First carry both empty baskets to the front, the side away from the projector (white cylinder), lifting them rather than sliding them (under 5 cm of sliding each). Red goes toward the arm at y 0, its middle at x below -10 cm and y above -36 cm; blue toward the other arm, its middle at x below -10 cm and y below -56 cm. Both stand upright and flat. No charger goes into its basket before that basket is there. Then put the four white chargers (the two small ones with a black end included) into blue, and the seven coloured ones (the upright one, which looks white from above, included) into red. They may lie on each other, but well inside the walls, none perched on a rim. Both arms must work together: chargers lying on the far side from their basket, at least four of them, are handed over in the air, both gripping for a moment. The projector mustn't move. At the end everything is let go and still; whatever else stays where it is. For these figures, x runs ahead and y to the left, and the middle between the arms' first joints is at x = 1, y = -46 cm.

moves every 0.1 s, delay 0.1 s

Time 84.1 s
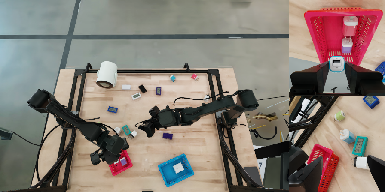C565 R494719308414552502541565564054 L462737267521589459589499545028

L502524494
L502516496
L501511497
L500505499500500500514
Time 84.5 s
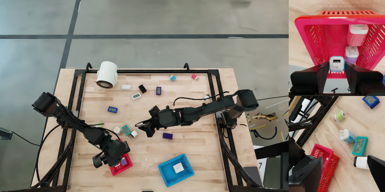C565 R494719308414552502541565564054 L462745265520589459589501545028

L500503500500500500509
L500495501500500500507
L499488502
L498483504
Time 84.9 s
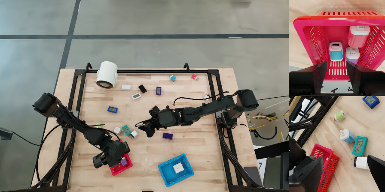C565 R494719308414552502541565564054 L462745265520589459589501545037

L498481504
L498480505500500500517
L497481505500500500517
L498488503500500500511
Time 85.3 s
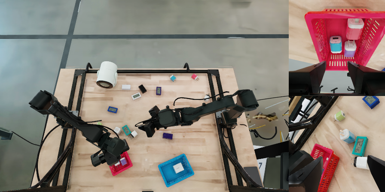C565 R494719308414552502541565564054 L461738266520589459589501545047

L499496500
hold
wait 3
L501500508500498500500
L504499527501492500500
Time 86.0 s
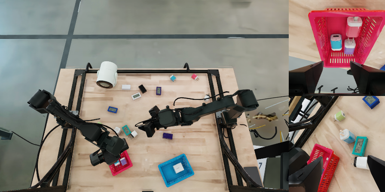C565 R494719308414552502541565564054 L461736267520589459589501545053

L504498550502485501500
L501499567502479502500
L494501575502475502500
L486503573502475502500
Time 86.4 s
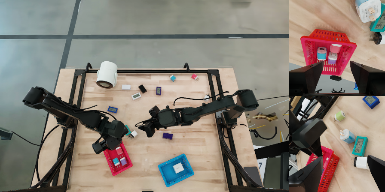C565 R494719308414552502541565564054 L462735288527590466577501564053

L482504564501477502500
L482504549501481501500
L487504530501488501500
L494502511500495501500
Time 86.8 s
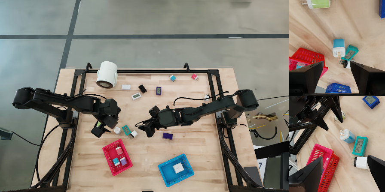C565 R494719308414552502541565564054 L457737311534591477555501584053

L498500502
hold
hold
hold
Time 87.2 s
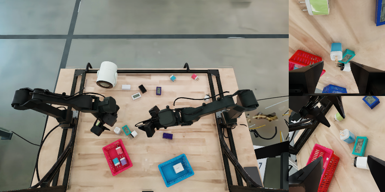C565 R494719308414552502541565564054 L456737312534591478552501585053

hold
L504508498
L508517496
L509522494
L509522495
L508522495
